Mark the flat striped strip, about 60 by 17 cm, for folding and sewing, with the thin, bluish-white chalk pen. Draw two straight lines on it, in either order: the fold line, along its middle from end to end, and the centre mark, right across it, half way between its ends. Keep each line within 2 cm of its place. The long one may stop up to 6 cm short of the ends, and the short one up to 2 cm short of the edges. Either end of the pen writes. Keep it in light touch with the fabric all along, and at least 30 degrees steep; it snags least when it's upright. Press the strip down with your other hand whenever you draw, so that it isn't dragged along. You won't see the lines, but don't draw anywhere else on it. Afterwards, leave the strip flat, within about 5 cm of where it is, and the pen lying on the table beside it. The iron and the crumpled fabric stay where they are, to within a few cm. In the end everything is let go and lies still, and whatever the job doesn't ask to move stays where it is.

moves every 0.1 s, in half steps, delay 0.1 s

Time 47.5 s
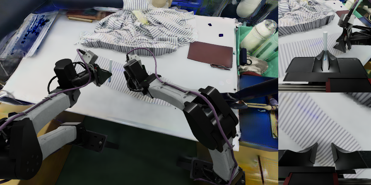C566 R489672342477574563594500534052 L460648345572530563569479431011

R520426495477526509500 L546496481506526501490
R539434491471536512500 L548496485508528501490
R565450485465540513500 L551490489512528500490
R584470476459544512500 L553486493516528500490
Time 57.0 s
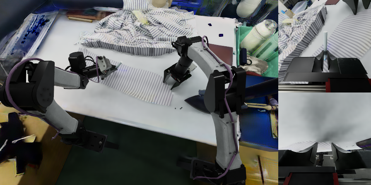C566 R531674337479596483563500422052 L462662361585528545536532412011

R526552482488500486500 L431524512491484505490
R526552482488500486500 L430524516493484505490
R526552482488500486500 L439524511492486503490
R526552482488500486500 L435524511492488503490
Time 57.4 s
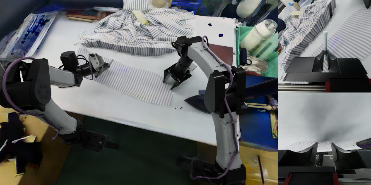C566 R531674337479596483563500422052 L452662366580529553544533416012

R526552482488500486500 L431522514492488503490
R526552482488500486500 L441522510492490501490
R526552482488500486500 L437524509490488501490
R526552482488500486500 L435522511492490501490
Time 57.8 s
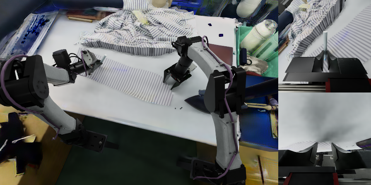C566 R531674337479596483563500422052 L441662371575529559550534420012

R526552482488500486500 L444522506490490499490
R526552482488500486500 L437524509490490499490
R526552482488500486500 L437522509490490499490
R526552482488500486500 L447522507492492499490
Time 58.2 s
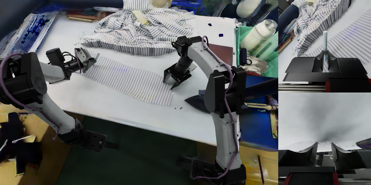C566 R531674337479596483563500422052 L432662376571529564555535424012

R526552482488500486500 L440522506492492499490
R526552482488500486500 L437522509492492499490
R526552482488500486500 L445522508492494499490
R526552482488500486500 L441522508492492497490
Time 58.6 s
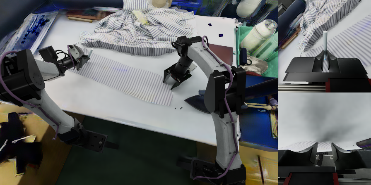C566 R531674337479596483563500422052 L421662381567529568559535427012

R526552482488500486500 L439524509492492497490
R526552482488500486500 L448522505492494497490
R526552482488500486500 L446524503490492497490
R526552482488500486500 L448524503490494497490
